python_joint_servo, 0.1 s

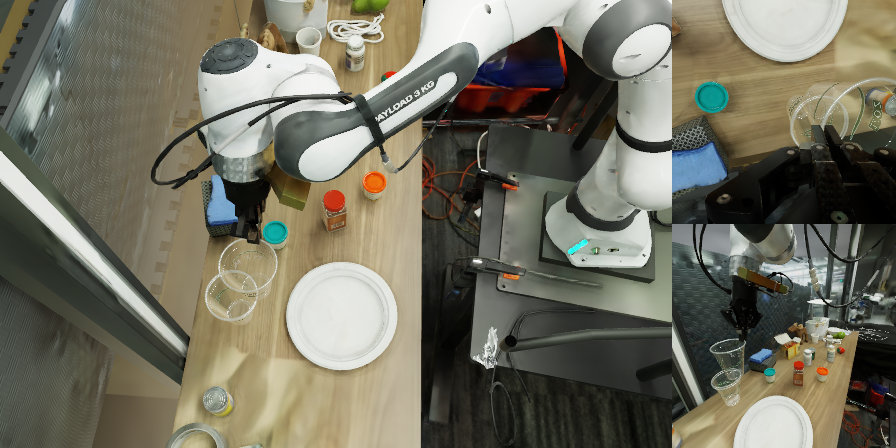R joints -8 26 34 -90 -1 116 21, 620 290 258, -3 24 -97, -4 97 24, 2. Camera 406 638 1105, 9 -42 -90, -98 -22 0
arm.servo_j([-0.131, 0.446, 0.597, -1.579, -0.021, 2.019, 0.364])
arm.gripper.move(0.002)

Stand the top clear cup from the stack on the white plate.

arm.servo_j([-0.264, 0.159, 0.646, -1.995, 0.155, 2.184, 0.225])
